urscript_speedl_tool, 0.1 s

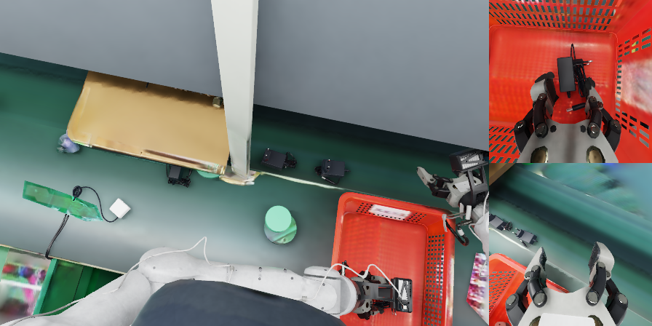R 444 829 219, -26 54 80, 95 0 30, 84. L 329 966 -80, 72 69 -7, -9 0 -100, 51. Camera 1004, 0 97 26, 100 0 0

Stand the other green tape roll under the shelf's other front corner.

speedl(in_tool([0.000, 0.000, 0.000, 0.00, 0.00, 0.00]), a=5) # right
rq_move(77) # right
speedl(in_tool([0.064, -0.009, -0.092, 0.02, -0.03, 0.01]), a=5) # left
rq_move(145) # left
